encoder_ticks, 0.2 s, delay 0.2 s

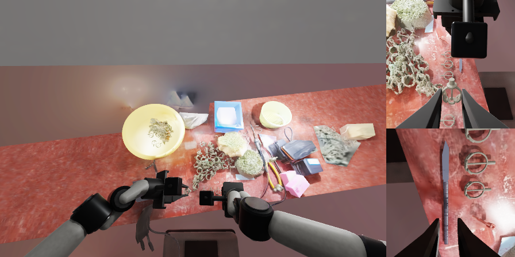R joints -60 33 -87 -101 20 58 -33, 368 -80 28, 0 0 -100, 100 -4 0, 19. L joints -22 63 -41 -114 23 4 -54, 392 77 111, -2 -82 -58, -100 2 1, 21. Camera 352 49 632, 46 0 -89, 0 -100 0
1361,2419,1061,896,2274,2705,1669,19,1793,2762,1581,747,2315,2094,1438,21

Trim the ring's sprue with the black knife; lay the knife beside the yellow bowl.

1373,2406,1057,913,2267,2706,1671,19,1793,2762,1581,747,2315,2094,1438,16
